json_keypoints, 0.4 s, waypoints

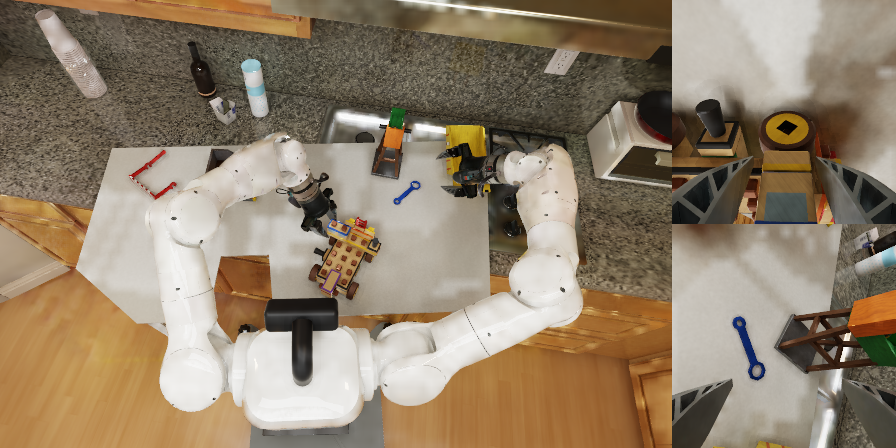R 531 -385 205, 47 52 -71, 72 24 65, 82. L 413 -62 90, -23 -42 -88, 87 -49 0, 46. Camera -117 -39 1085, 48 -3 -88, -3 -100 2
{"right": {"points": [474.8, -447.5, 290.6, 494.2, -397.6, 171.7, 567.8, -372.9, 237.9]}, "left": {"points": [440.8, -11.6, 195.9, 441.6, -77.7, 90.4, 384.0, -45.7, 90.6]}}

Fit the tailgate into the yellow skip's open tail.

{"right": {"points": [474.8, -447.6, 290.5, 495.6, -397.1, 172.9, 566.5, -373.2, 236.8]}, "left": {"points": [441.6, -10.7, 198.3, 444.0, -78.1, 93.3, 384.2, -45.1, 93.0]}}
